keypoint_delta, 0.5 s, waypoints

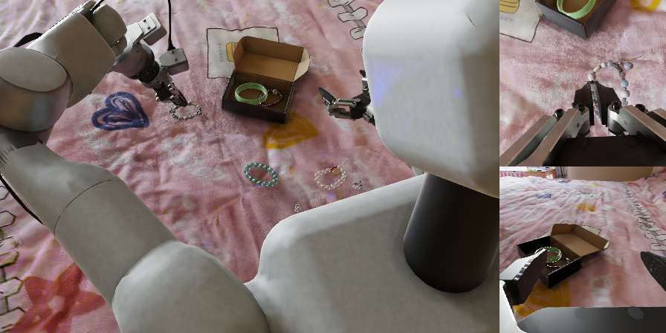R 178 865 769, -47 28 84, 87 0 49, 100. L -150 931 765, 35 91 21, 42 5 -91, 5. Camera 1021, -1 84 54, 100 1 0

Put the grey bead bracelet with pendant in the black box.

L659497559478497546479491534
